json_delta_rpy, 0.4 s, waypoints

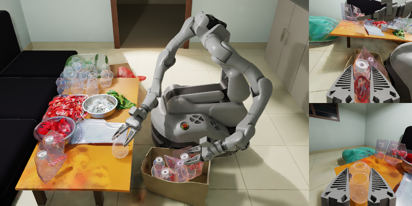R 565 395 412, 63 70 -33, 74 -67 0, 80. L 184 474 318, 74 -30 -61, -25 -95 16, 63. Camera 482 1571 1470, -8 -82 -56, -99 10 0

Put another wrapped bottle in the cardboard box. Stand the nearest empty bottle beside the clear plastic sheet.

{"right": {"position": {"x": -1.0, "y": 1.9, "z": -10.8}, "rotation": {"roll": 0.2, "pitch": -0.3, "yaw": 0.1}, "grip": 0.61}, "left": {"position": {"x": 4.6, "y": 2.1, "z": -110.4}, "rotation": {"roll": 0.1, "pitch": -0.5, "yaw": 0.0}, "grip": 0.47}}
